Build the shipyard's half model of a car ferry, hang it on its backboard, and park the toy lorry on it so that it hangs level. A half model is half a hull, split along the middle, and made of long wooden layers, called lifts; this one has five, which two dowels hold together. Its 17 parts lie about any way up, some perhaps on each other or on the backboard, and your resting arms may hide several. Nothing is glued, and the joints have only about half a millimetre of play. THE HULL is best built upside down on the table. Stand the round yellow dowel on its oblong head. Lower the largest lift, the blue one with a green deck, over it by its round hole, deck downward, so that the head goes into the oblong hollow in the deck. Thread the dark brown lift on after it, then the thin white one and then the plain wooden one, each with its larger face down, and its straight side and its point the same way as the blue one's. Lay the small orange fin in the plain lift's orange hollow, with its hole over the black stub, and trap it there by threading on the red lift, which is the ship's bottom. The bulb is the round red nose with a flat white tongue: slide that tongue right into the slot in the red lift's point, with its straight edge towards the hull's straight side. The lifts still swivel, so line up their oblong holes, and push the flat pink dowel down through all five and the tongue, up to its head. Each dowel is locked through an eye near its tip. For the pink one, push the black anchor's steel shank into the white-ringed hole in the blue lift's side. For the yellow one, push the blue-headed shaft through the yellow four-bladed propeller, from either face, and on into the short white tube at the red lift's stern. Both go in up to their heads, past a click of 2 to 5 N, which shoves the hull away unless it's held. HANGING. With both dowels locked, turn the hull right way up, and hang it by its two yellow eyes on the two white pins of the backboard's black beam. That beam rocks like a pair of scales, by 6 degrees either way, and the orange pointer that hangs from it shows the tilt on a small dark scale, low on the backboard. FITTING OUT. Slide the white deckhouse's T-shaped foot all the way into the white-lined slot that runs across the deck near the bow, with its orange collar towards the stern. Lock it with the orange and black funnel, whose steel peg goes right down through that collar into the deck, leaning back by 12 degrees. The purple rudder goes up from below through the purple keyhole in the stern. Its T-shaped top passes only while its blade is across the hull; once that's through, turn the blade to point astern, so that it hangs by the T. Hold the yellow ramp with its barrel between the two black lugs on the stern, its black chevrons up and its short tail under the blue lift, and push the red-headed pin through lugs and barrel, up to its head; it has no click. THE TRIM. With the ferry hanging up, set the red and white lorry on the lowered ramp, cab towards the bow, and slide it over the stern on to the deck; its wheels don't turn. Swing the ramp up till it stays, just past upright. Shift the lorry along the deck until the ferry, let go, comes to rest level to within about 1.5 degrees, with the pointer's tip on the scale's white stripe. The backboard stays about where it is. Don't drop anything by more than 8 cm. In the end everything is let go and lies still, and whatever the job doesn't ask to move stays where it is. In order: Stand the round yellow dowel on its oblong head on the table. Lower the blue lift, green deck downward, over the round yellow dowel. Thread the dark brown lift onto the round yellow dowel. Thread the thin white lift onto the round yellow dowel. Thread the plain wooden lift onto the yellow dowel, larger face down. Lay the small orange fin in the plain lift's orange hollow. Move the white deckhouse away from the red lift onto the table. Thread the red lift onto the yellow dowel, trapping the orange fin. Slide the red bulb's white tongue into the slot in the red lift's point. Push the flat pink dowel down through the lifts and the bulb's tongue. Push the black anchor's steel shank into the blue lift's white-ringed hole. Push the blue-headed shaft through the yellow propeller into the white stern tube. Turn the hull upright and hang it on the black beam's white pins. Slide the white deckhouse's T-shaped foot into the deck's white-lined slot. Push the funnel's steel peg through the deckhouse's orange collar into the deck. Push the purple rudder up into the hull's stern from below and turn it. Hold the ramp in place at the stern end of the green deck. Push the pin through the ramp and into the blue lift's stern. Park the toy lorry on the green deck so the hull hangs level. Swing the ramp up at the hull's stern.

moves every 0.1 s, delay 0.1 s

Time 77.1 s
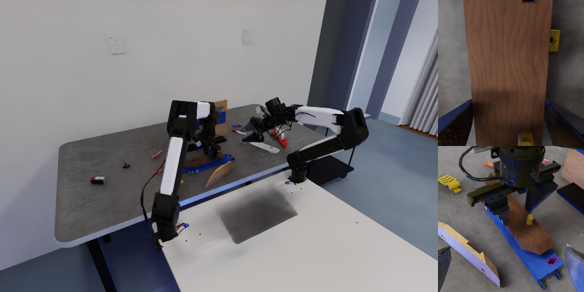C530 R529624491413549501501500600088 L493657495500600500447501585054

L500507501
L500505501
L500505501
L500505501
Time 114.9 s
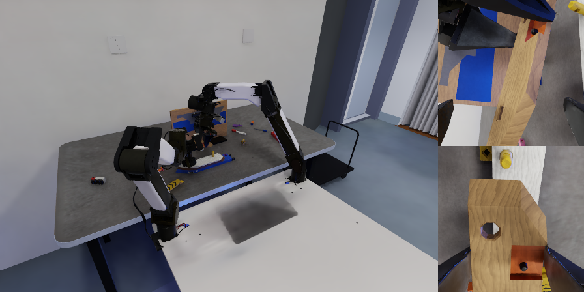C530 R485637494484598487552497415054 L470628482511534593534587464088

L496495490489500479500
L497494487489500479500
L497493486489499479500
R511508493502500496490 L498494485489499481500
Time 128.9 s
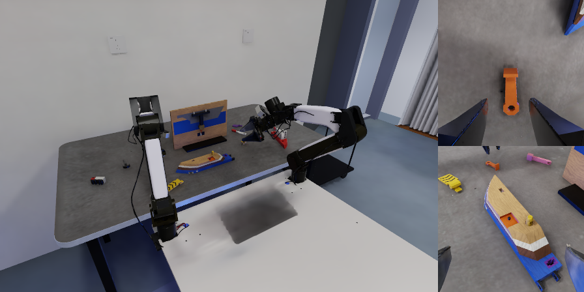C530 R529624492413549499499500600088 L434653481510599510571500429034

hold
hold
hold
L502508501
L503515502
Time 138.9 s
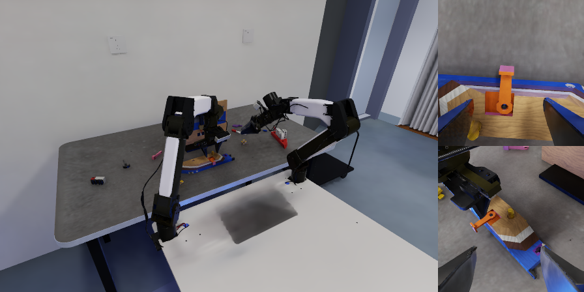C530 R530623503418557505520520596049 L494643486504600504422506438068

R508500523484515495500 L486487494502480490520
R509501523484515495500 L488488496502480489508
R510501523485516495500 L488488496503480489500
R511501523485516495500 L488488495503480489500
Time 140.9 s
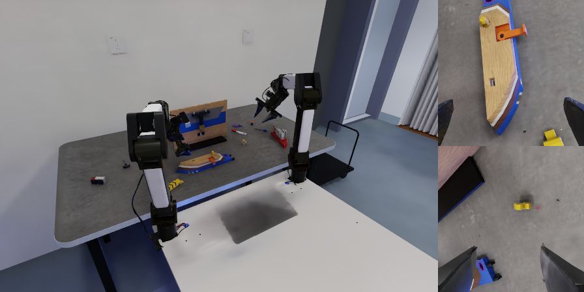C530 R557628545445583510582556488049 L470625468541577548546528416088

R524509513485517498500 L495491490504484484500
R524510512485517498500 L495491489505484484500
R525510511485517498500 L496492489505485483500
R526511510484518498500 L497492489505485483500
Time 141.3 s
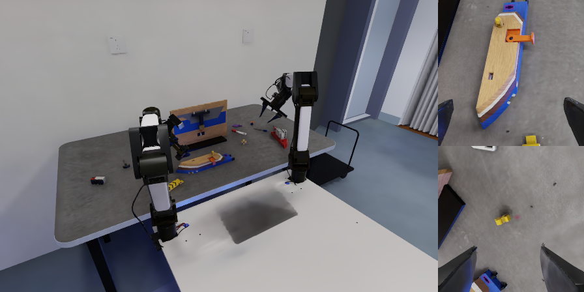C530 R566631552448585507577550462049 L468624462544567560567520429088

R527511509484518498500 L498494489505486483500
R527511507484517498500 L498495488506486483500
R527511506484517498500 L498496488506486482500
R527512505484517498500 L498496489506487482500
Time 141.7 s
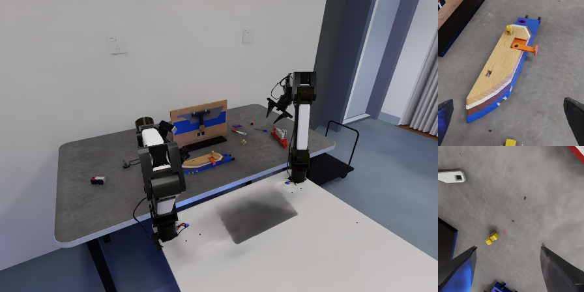C530 R576635556451587503567540437049 L466624456544555571582507444088

R527513503483518498500 L499495494505492489500
R528513502483518499500 L501493500504498495500
R528512501483518499500 L501493502503500499500
R528513500484517499500 L500495502
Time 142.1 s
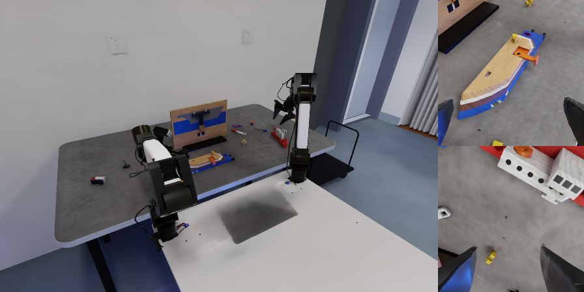C530 R586639559452588498551526418049 L466624455544549575587499450088

R526512498484516499500 L500495502
R523511496486514499500 L500495502
R518509495488511500500 L500496501
R510506495491506500500 L500497500
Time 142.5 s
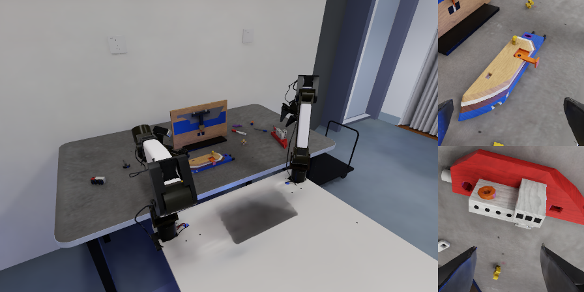C530 R595642560452588495535513407049 L466624455544549576587500450088

R508506495492505500500 L500498500
R509506495492506500500
R510506495492506500500
R509506495493505500500
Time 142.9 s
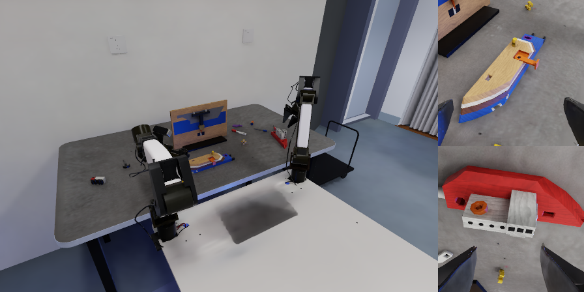C530 R598643560452587493529508405049 L466623455544548576587500450088

R507506494493505500500
R508506495493505500500
R508505495493505500500
R506504494494503500500
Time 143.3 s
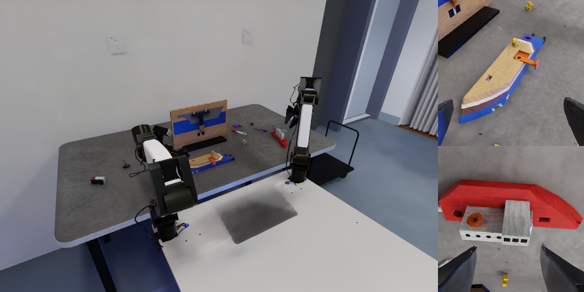C530 R600644560451587492523504403049 L466623455544548576587500450088

R503503494495501500500
R501503495496501500500
R500503495496500500500
R501503495496500500500
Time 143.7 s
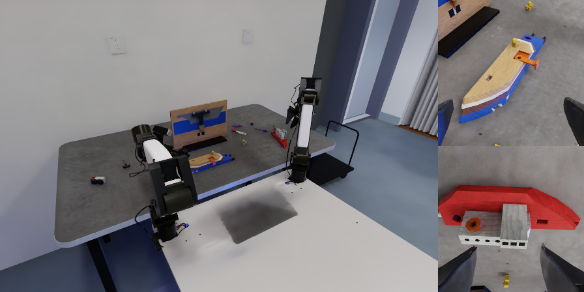C530 R601644560451587492522503403049 L466623455544548576587500450088

R501503495496500500500
R500503496
R500501498
hold
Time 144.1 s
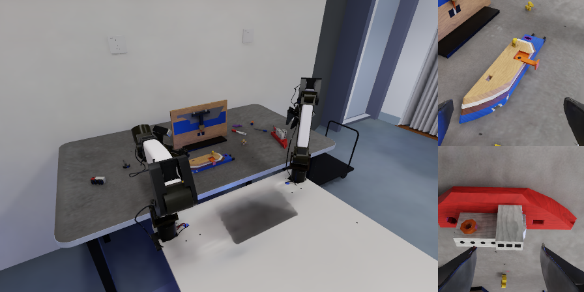C530 R601645559451587489523501403049 L466623455544548576587500450088

hold
hold
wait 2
R496508499
R493515498499501500500
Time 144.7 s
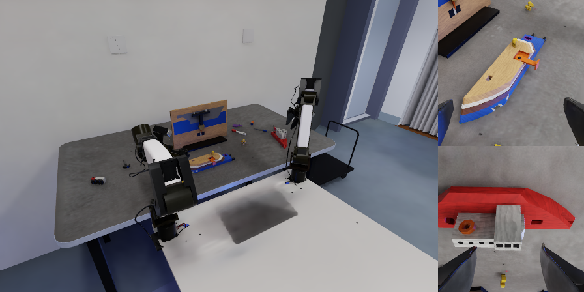C530 R601646558451586488522499403049 L466623455544548576587500450088

R494512500
R495508502
R495507502501500500500
R496506502
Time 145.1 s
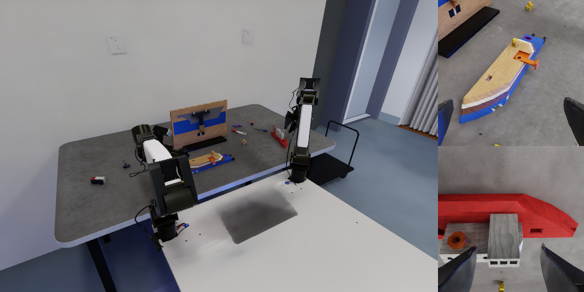C530 R599651557451586487522497402049 L466623455544548576587500450088

R496505501
R495506501
R496505502
R495504502
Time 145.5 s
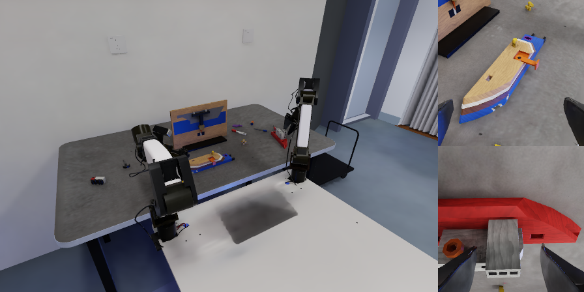C530 R597653557451586486522497402049 L466623455544548576587500450088

R495505501
R496504501
R497500502
R498498503
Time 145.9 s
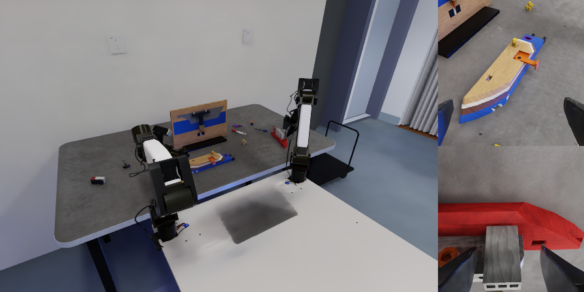C530 R597656557452586486522496403049 L466623455544548576587500450088

R498497503502500501460
R498497502502500501460
R498497502502500501467
R498497502502500500475
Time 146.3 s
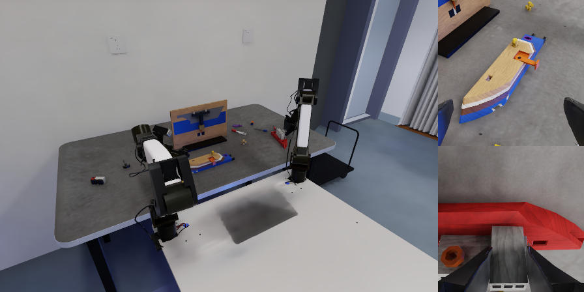C530 R597656557451586486522497402026 L466623455544548576587500450088

R498498502501500500475
R499499501501500501475
hold
hold
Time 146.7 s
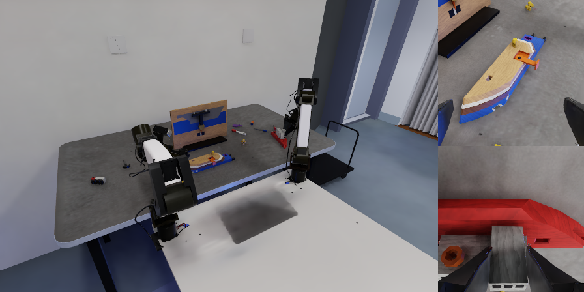C530 R596655557451586487522498402026 L466623455544548576587500450088

hold
hold
R501489500501498498490
R501478500501497497490
R496482497504492492490
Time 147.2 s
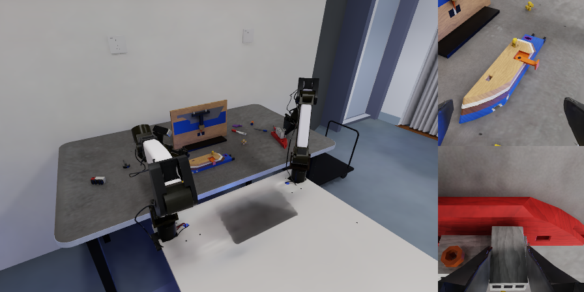C530 R596651558452587489523500403026 L466623455544548576587500450088

R490493494505487489490
R488501495507485486490
R490503498508485486490
R492502499510486485490
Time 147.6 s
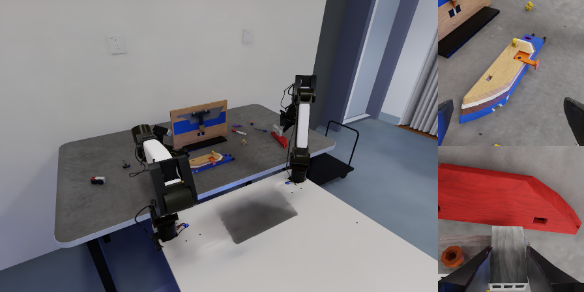C530 R591649556467594489540503408026 L466623455544548576587500450088

R492502500510486485490
R492501501511486485490
R492500501511486486490
R493498502512487486490
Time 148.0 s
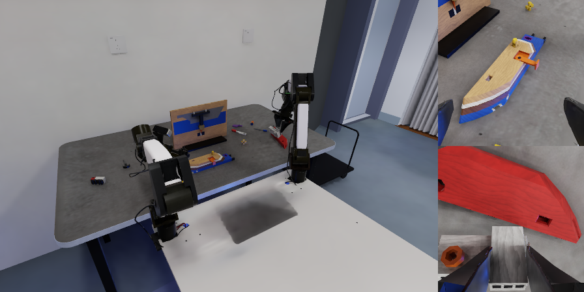C530 R587650554484599496556506417026 L466623455544548576587500450088

R493497503513487485490
R493496503514488485490
R492495503514488486490
R493493504515489486490
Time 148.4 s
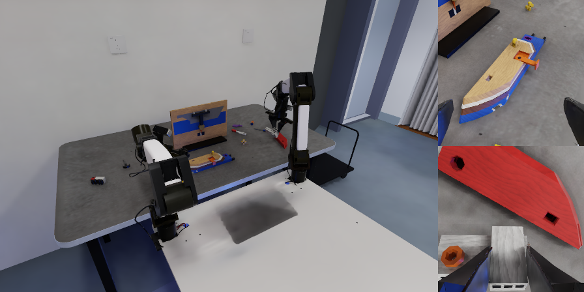C530 R583649553500599510570507429026 L466623455544548576587500450088

R492492504515489486490
R492492505516489487490
R492492506517489487490
R493493507517489487490
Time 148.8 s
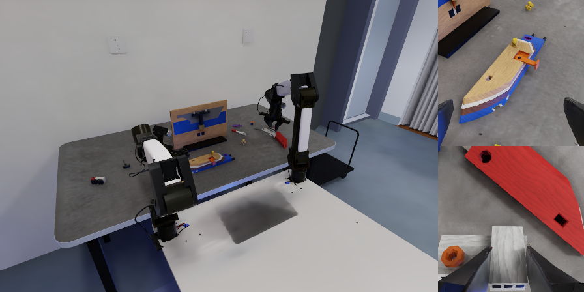C530 R578647552512595528581507442026 L466623455544548576587500450088

R492494508517489488490
R492496510517489488490
R491496510518488488490
R491497510518488488490
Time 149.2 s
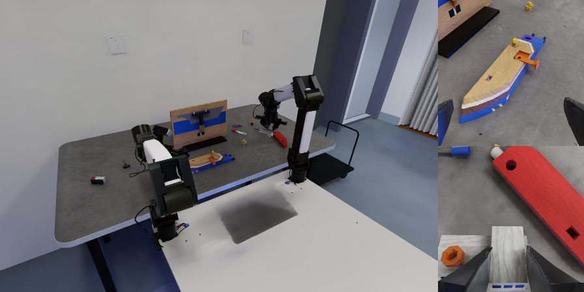C530 R574647552518586547590504457026 L466623455544548576587500450088

R491497511518488488490
R491499510518489488490
R491499509517489488490
R492497506517489488490
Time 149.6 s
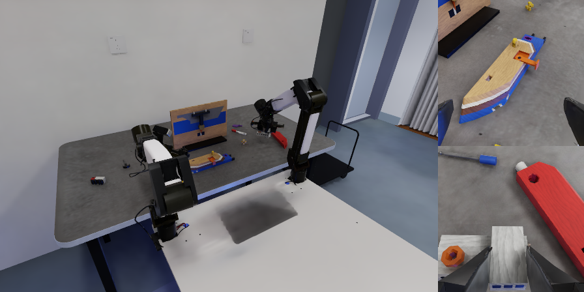C530 R571650553520574564596497474026 L466623455544548576587500450088

R493495504518489488490
R494495500519490487490
R495496497519491487490
R497498498515495492490
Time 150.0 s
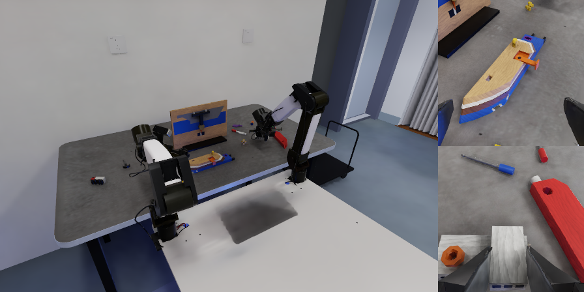C530 R568653550519558579598484488026 L466623455544548576587500450088

R499498502511498496490
R499500503507500498490
R500499502506500499490
R500500502504501500490
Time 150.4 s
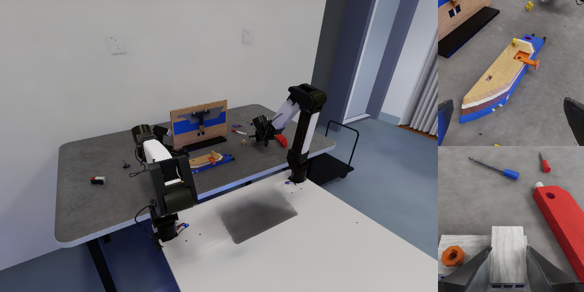C530 R568655550519551584598481490026 L466623455544548576587500450088

R500501503504501500490
R500502503503501500490
R500501503503502501490
R500500502503501501490
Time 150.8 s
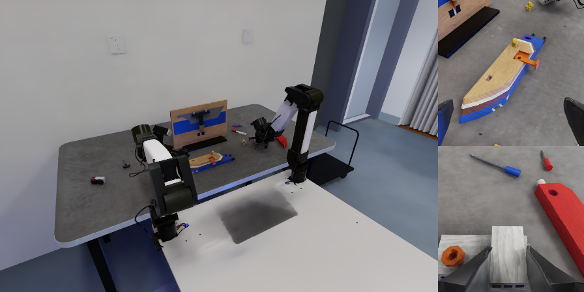C530 R568657550519550584598481489026 L466623455544548576587500450088

hold
hold
hold
R501499501501501499514
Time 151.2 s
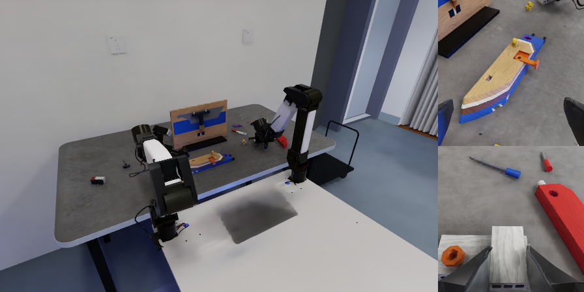C530 R568657550519549585598482489026 L466623455544548576587500450088

R501499501501501499513
R501499500500501500511
R500498500
hold
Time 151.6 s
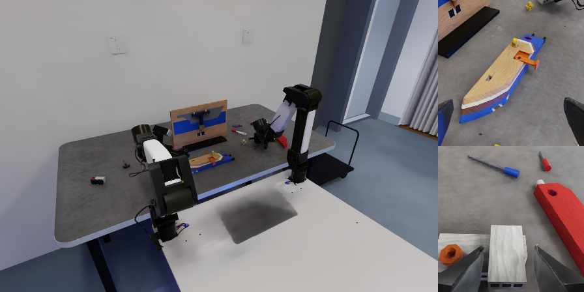C530 R568657550520549585598481488038 L466623455544548576587500450088

hold
hold
hold
hold
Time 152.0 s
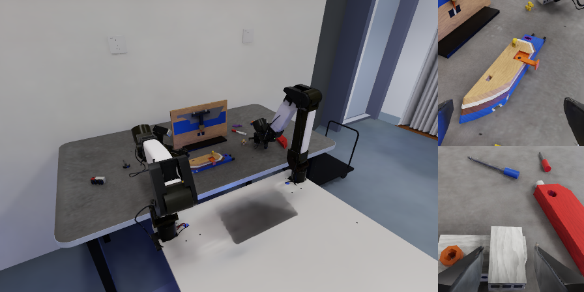C530 R568657550520549585598482488038 L466623455544548576587500450088

hold
hold
R498494491
R496489481
R498486488493499497538
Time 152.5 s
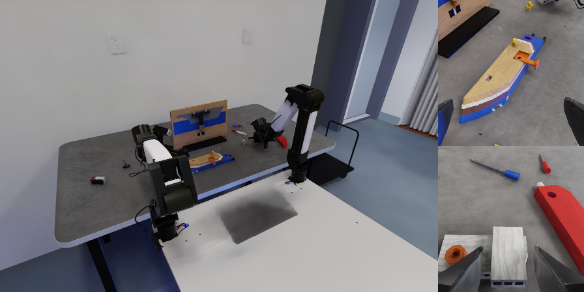C530 R566654547519548586598483488038 L466623455544548576587500450088

R501487500486498494538
R505488512481496494523
R510491516477494494500
R514489515476493496500
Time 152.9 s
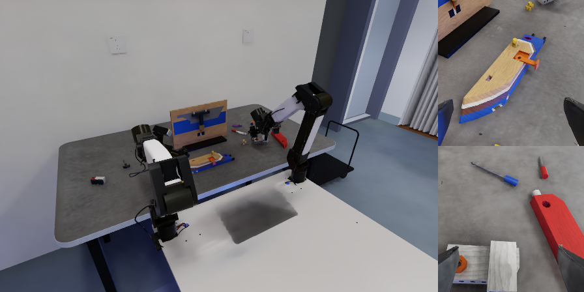C530 R568646552520562576597476494076 L466623455544548576587500450088

R516487511476492498500
R518487507476492500500
R519487505476492502500
R519491503476493503500
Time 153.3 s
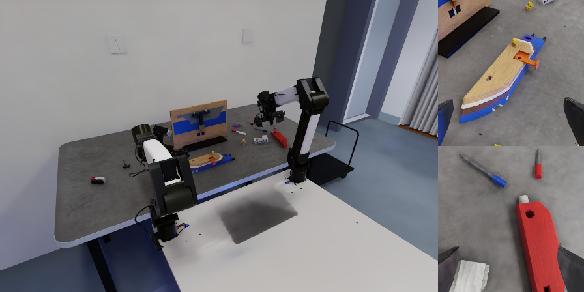C530 R576638558516580557597476507076 L466623455544548576587500450088

R518494503476493504500
R517504505476494505500
R516510508476495505500
R514521509477495505500
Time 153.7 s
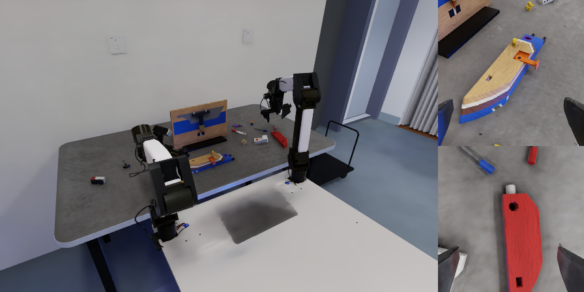C530 R584637563510594533597484516076 L466623455544548576587500450088

R511525509480495504500
R508524507484496503500
R505519505488497504500
R504516504491498504500
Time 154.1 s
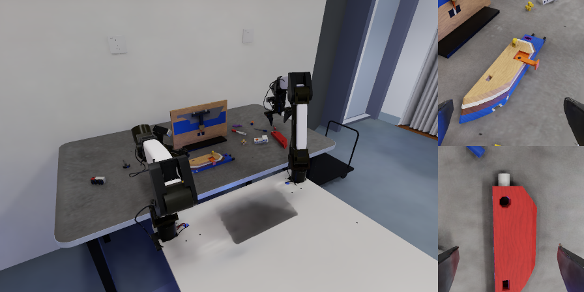C530 R588645567506599513597491522076 L466623455544548576587500450088

R504514502492498504500
R503512501493498503500
R501510501494499503500
R501510500495499503500
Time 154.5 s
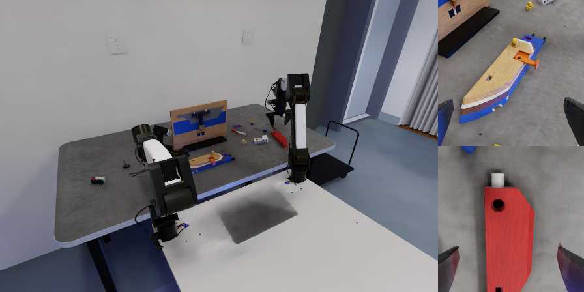C530 R590649569504600506597494523076 L466623455544548576587500450088

R501510500495499503500
R501509501495499503500
R501509501495499503500
R500507499496499503500
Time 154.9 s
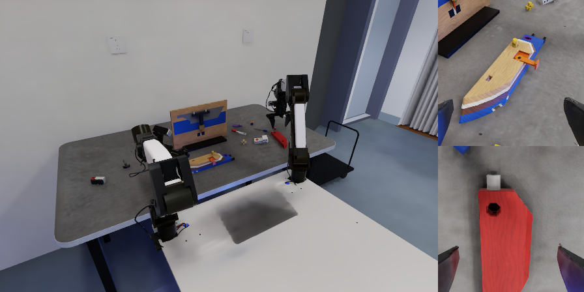C530 R591651570503600502597496523076 L466623455544548576587500450088

R499505498497499502500
R497503498
R497503498
R498503498
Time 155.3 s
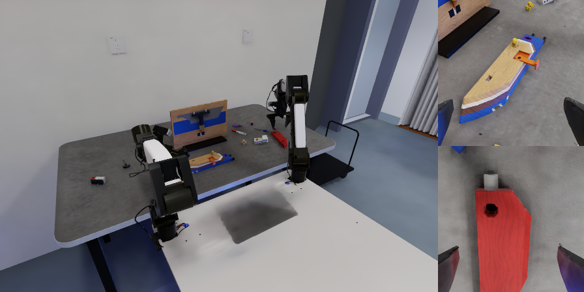C530 R592652570503600501597497523076 L466623455544548576587500450088

R498503498
R498503499
R498502499
hold
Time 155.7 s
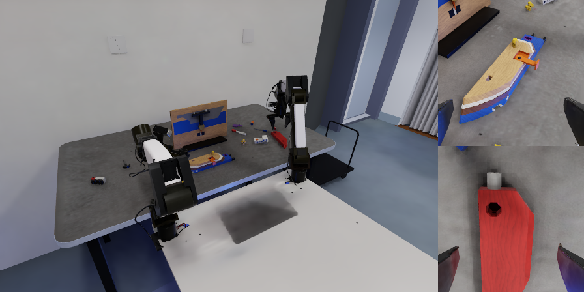C530 R591653569502600500597498524076 L466623455544548576587500450088

hold
hold
R500509500
R500517500501500501500
R500515502
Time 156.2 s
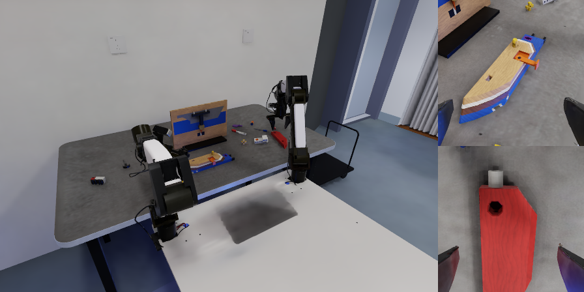C530 R591656568501600498597499524076 L466623455544548576587500450088

R500511504
R501510504
R501509502
R501508502
